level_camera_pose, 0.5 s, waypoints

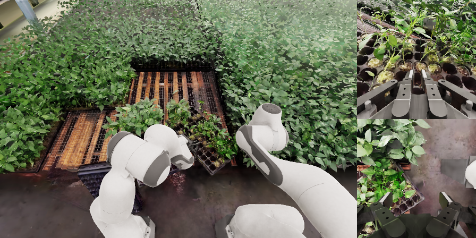R 360 808 432, 1 100 0, 1 0 -100, 85. L 127 1009 579, 70 49 51, 63 -10 -77, 14. Camera 1107, 0 79 62, 100 -1 0
R590702358501600500501500400085 L532752395570549551563490423014

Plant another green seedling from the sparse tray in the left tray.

L535753395570549552564490424014
